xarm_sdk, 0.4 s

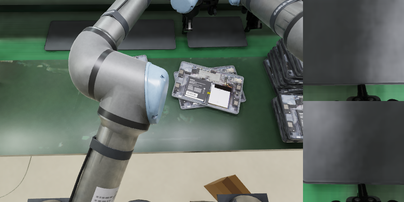R 743 -449 29, 0 0 -100, 100 1 0, 0. L 739 -171 26, 0 1 -100, -100 -2 0, 0. Camera 80 -4 747, 41 -2 -91, -2 -100 1
right.set_servo_cartesian([743.1, -449.4, 29.1, 179.8, 0.2, 90.3])
right.set_gripper_position(0)
left.set_servo_cartesian([738.8, -171.2, 25.6, -180.0, 0.4, -89.0])
left.set_gripper_position(0)

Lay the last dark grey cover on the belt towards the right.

right.set_servo_cartesian([742.5, -446.8, 21.9, 179.9, -0.1, 90.4])
left.set_servo_cartesian([737.3, -176.1, 18.7, -179.9, 0.0, -89.2])
left.set_gripper_position(2)
